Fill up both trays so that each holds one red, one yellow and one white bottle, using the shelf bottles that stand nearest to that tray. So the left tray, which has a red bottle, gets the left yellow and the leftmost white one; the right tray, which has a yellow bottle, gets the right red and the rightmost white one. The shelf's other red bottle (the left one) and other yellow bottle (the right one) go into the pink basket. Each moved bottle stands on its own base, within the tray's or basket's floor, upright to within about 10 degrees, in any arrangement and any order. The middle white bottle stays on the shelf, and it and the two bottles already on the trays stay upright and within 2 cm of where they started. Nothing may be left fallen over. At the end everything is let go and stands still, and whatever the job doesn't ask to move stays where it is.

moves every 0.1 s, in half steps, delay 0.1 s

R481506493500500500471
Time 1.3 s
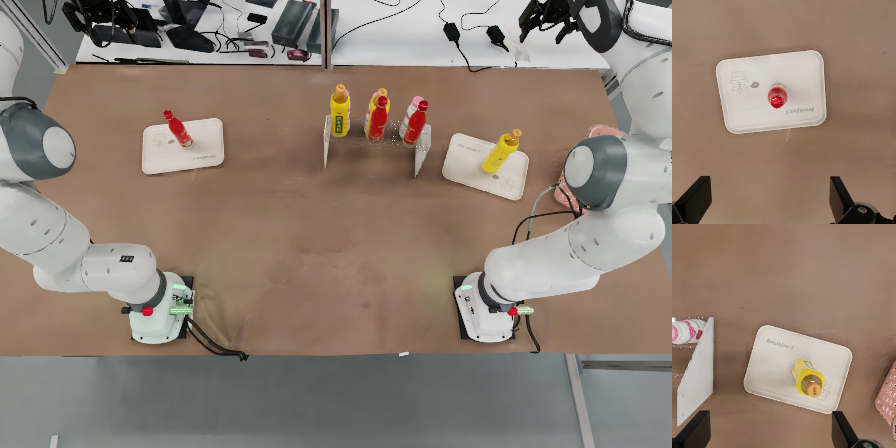C568 R634667448503600505600498493088e626623329 L361673449505600492600495507087e361625338

R463510487500500500471
R422522473498498501471
R387532458498498501487
R352540443499496502500
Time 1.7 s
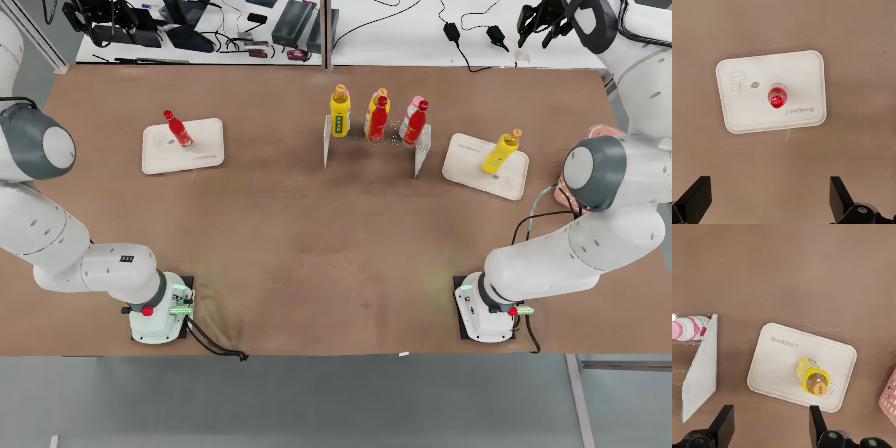C568 R629669448503600503600498494059e626623328 L361673449505600492600495507087e361625338

R331544428501496502500
R325546419501494502500
R324546415499494504500
R326550417499496504500
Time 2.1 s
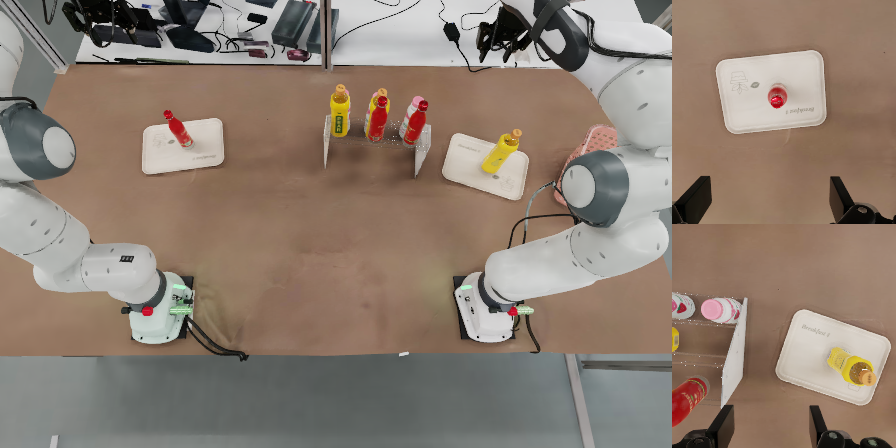C568 R604676440503600501600497499059e622622323 L361673449505600492600495507087e361625338

R329552420500496506500
R348552427
R364550435499498504500
R401542448
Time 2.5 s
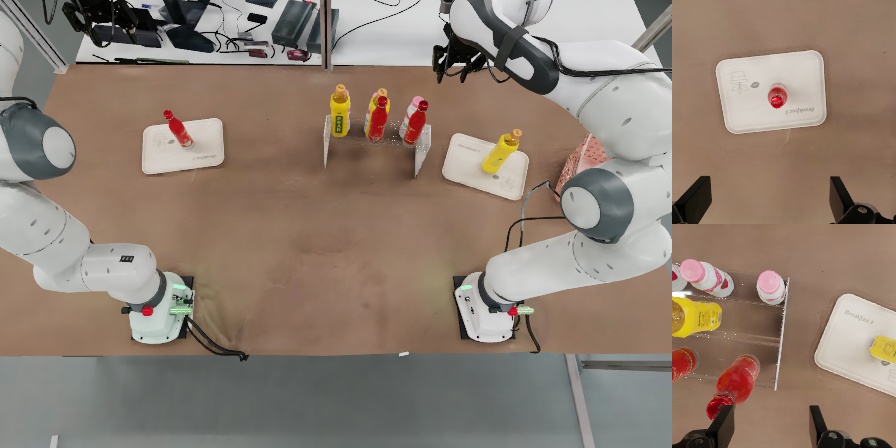C568 R578684431502600500600498503059e619621319 L361673449505600492600495507087e361625338

R431534461
R463520477502504506500
R482510486502506506500
R493502489501506504500
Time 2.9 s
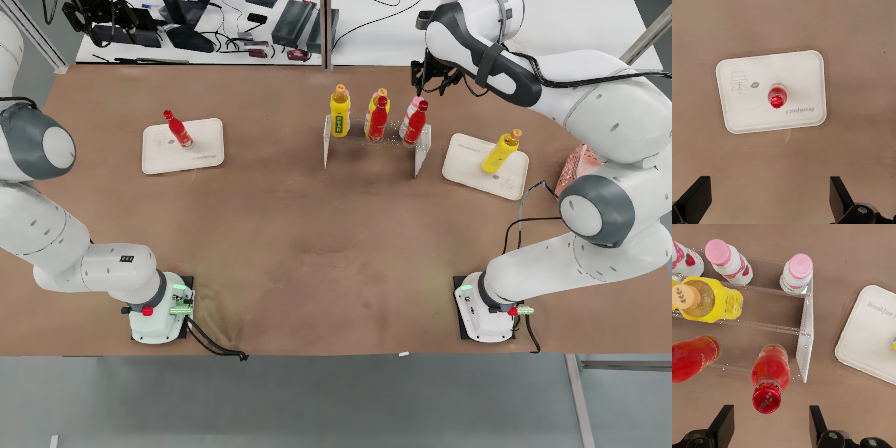C568 R567689426502600499600498504059e618621319 L361673449505600492600495507087e361625338

R495498489501504504500
R495498489501504504500
R495498489501504504500
R495498491
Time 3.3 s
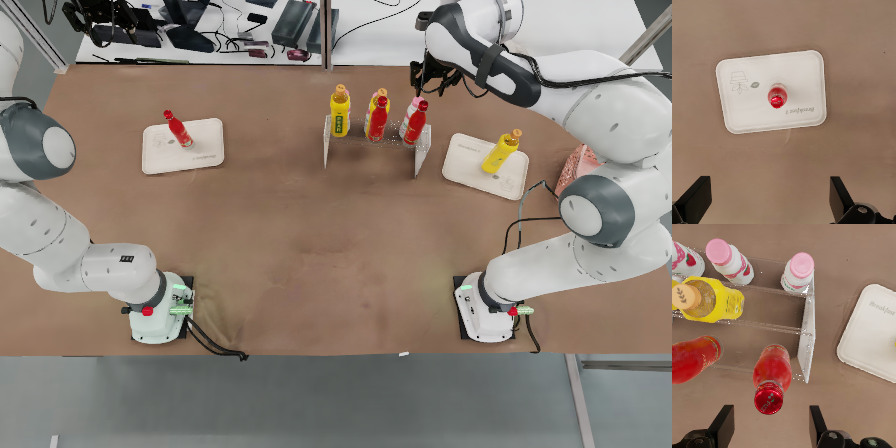C568 R567690426501600499600499504059e618621318 L361673449505600492600495507087e361625338

R499496490
R500496492
R501498496
hold
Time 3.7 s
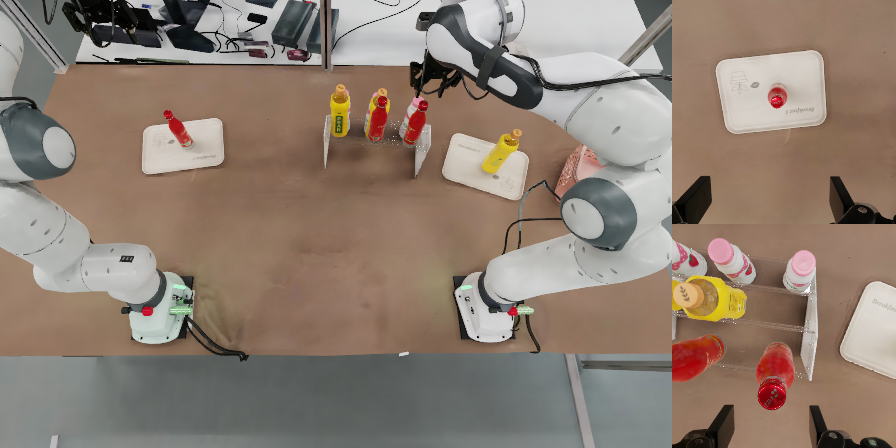C568 R566689425500600500600500502059e618621317 L361673449505600492600495507087e361625338

hold
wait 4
R497514503
R494528502
R494550502
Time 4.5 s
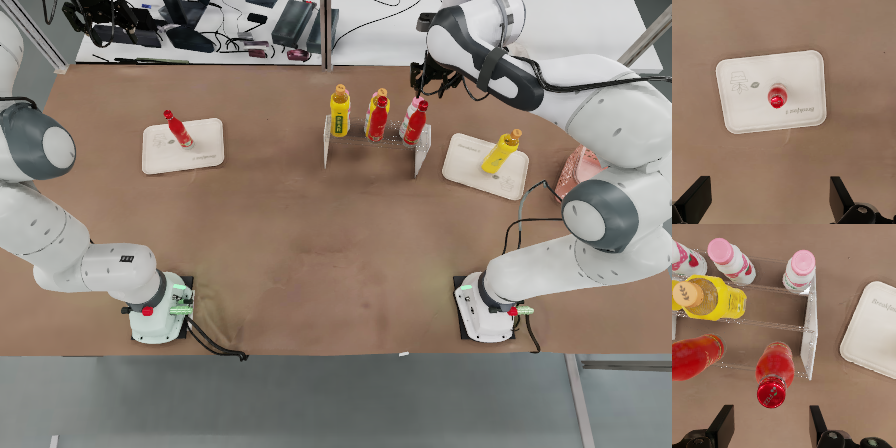C568 R566690424500600500600500502059e618621316 L361673449505600492600495507087e361625338

R494566500
R494566500
R493558498
R494542500
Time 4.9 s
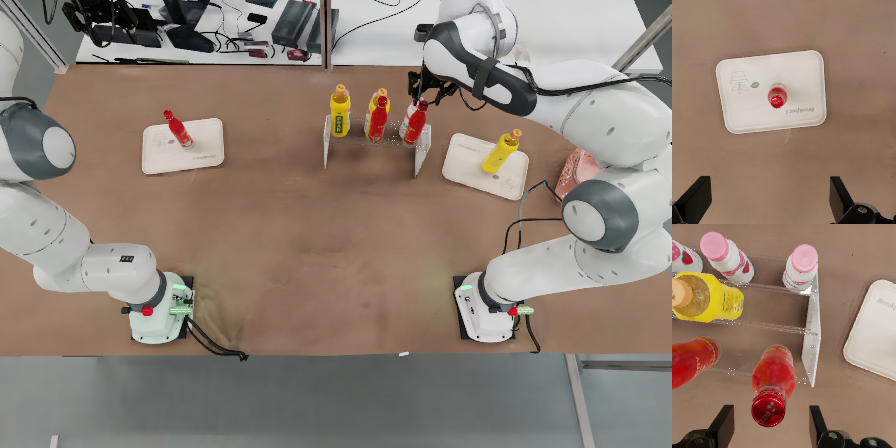C568 R566698424500600500600500502059e618621316 L361673449505600492600495507087e361625338

R492528500
R490514501
R490508503
R490504503
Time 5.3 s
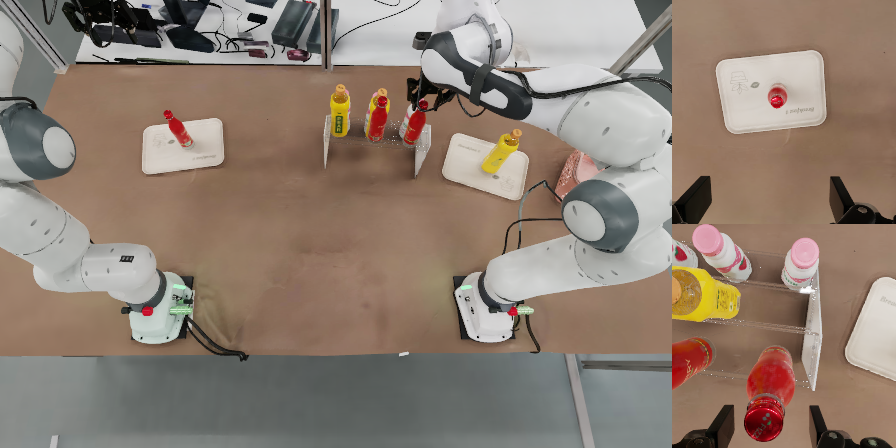C568 R567702424500600500600500502059e618621316 L361673449505600492600495507087e361625338

R490502503
R490504503
R490504503
R490502503
R492502502
R495502504
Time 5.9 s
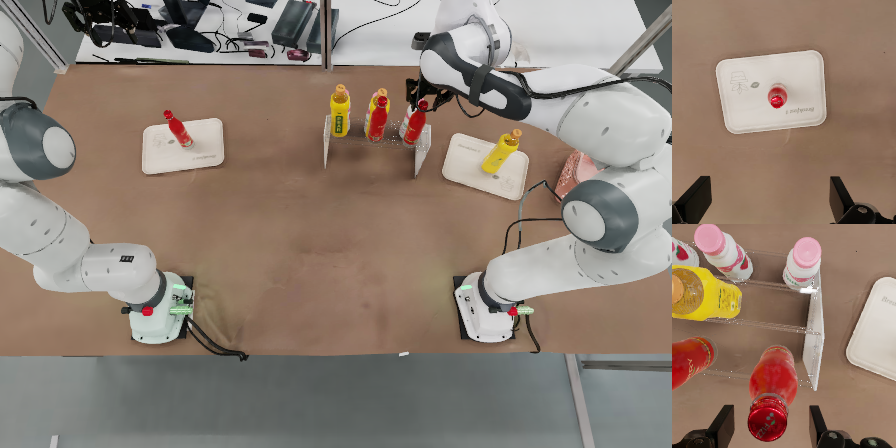C568 R566702424500600500600500502059e618621317 L361673449505600492600495507087e361625338

R497500505
R499498504
R499496504
R499496504
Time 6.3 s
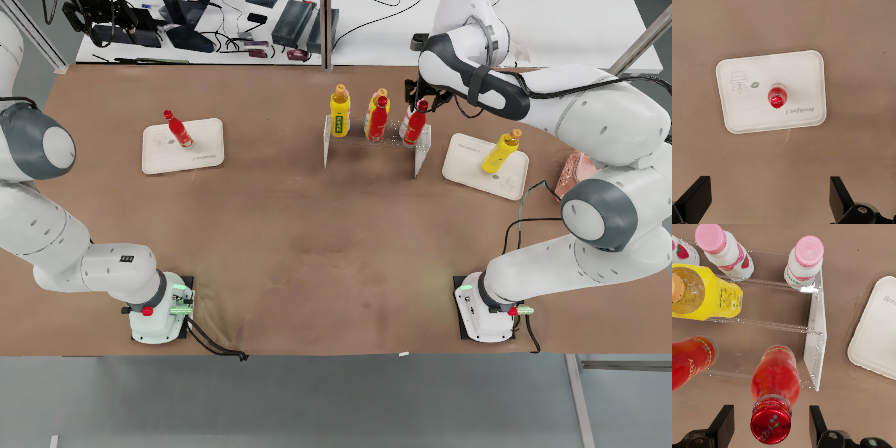C568 R566703424500600500600500502059e618621317 L361673449505600492600495507087e361625338

R501496504
hold
hold
hold
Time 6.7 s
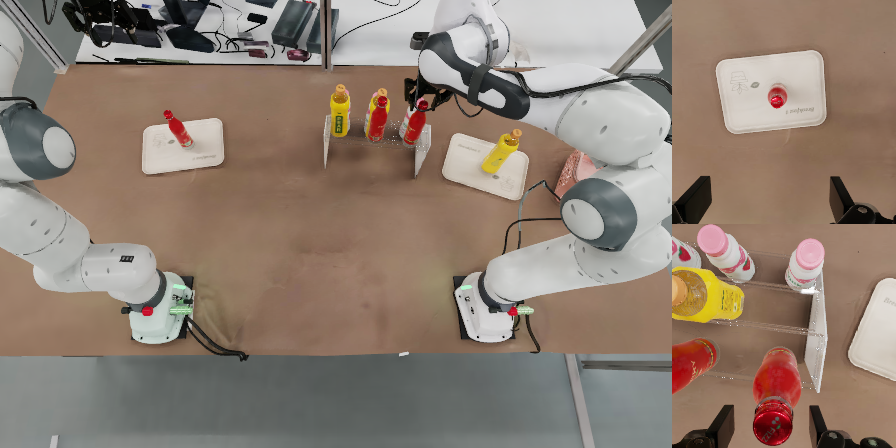C568 R565703425500600500600500502059e618621317 L361673449505600492600495507087e361625338

hold
hold
R503500497500500500460 L500500500500500500474
R503500497500500500460 L500500500500500500474
R503500497500500500460 L500500500500500500475
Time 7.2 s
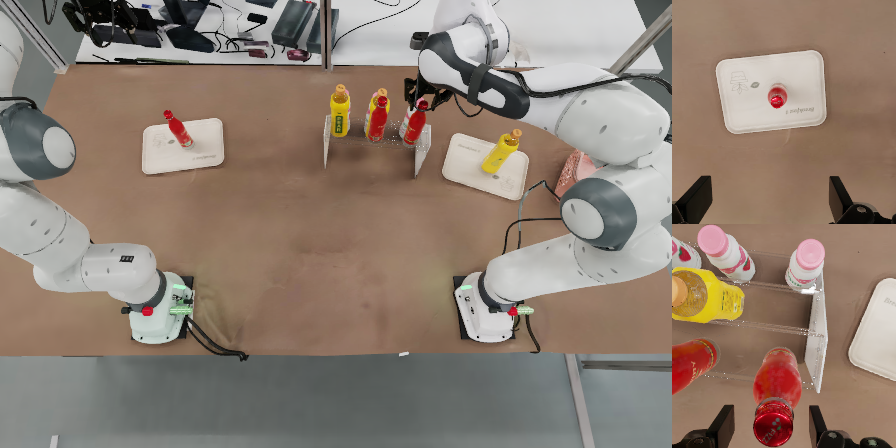C568 R565703425500600500600500502051e618621317 L361673449505600492600495507078e361625338

R503498497500500500460 L500500500500500500491
R503498497500500500472
R503498497500500500473
R503498497500500500473
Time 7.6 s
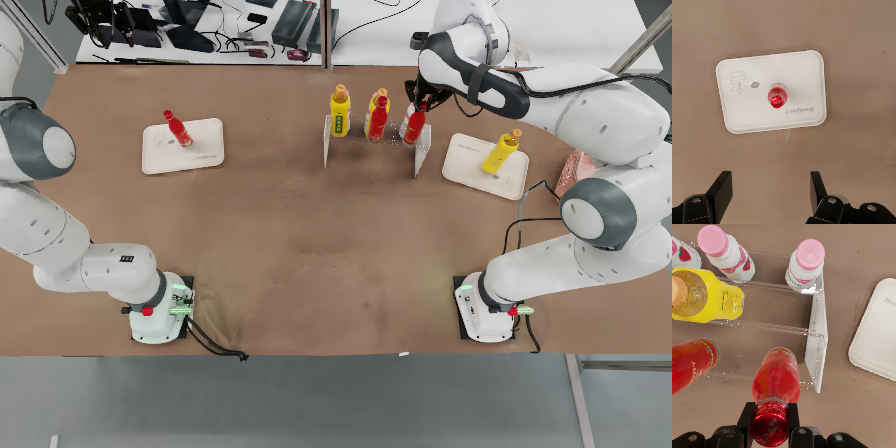C568 R565703425500600500600500502028e618621317 L361673449505600492600495507061e361625338

R503498497
R503478497 L521504501
R503460497 L540508502502502499500
R505416496 L585516502506506498500
R507380496 L621524504512508497500
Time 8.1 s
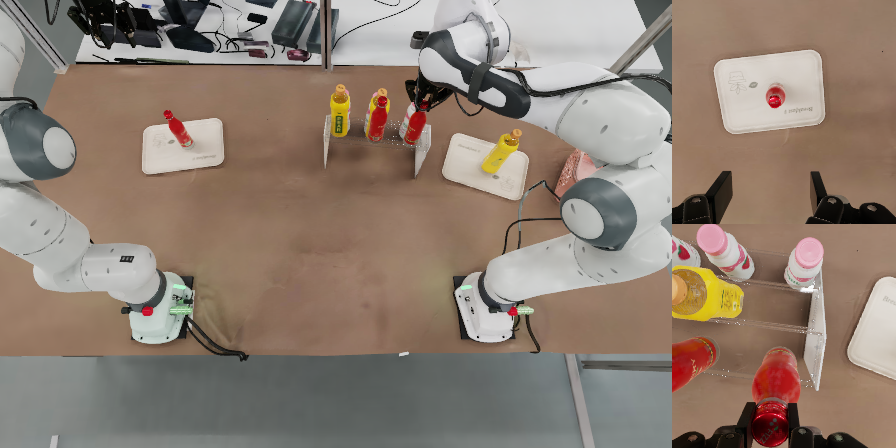C568 R565701424500600499600500502028e618621317 L363674450505600493600495506061e362625338

R530368481 L660530500517512495500
R551372467 L682532492521514494500
R594422448 L690530484525518493500
R624470431 L689530478527520493500
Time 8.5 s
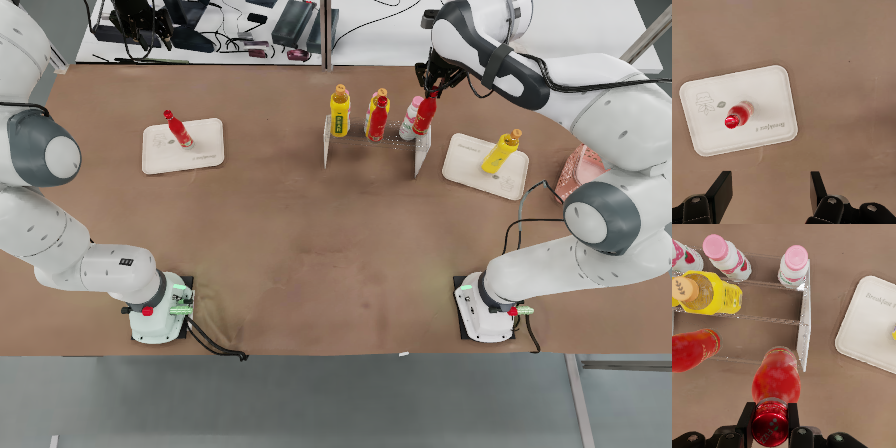C568 R570684422501600499600499501028e619621314 L386679454506600500600494497061e366625336

R645526423 L684530477529522492500
R655568416 L681530478531524492500
R657596422503496503490 L677530481533526491500
R653608431507496504490 L676530483535526491500
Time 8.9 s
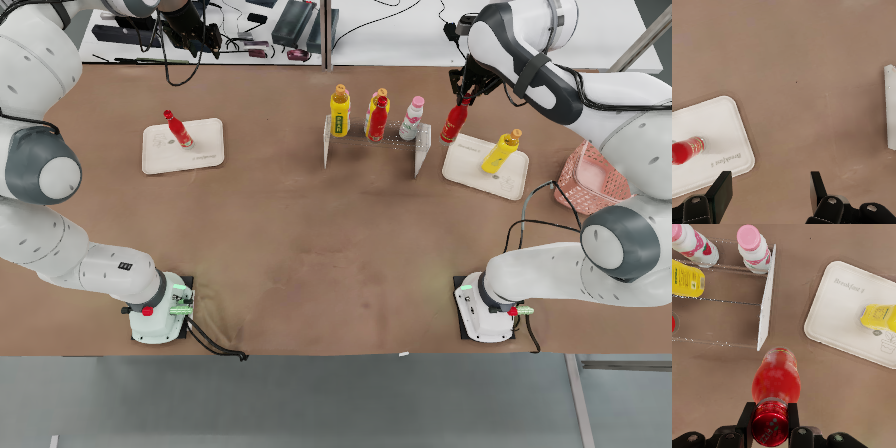C568 R591685413502600497600498500028e624620301 L417685454511598514598491482061e370623331

R653610444507494504490 L674530486535526492500
R656608456509494502490 L673530488536526494500
R661606469510494499490 L672530491536526496500
R664604478510494497490 L676532498534526495500
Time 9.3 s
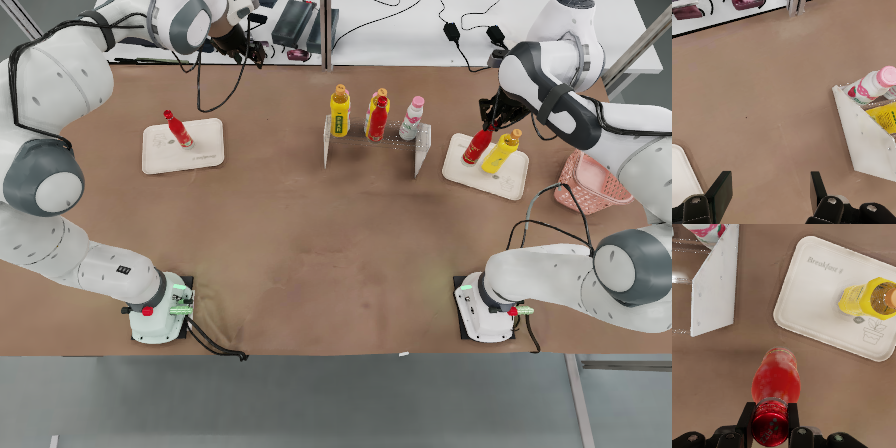C568 R614702406499600496600501499028e627622290 L446690453520594529594491466061e373623329

R663604489510494497490 L680536507532526495500
R659604498509492495490 L686542512529526494500
R656604509507492496490 L689544517528522495500
R655606520505492496490 L694542520525520493500
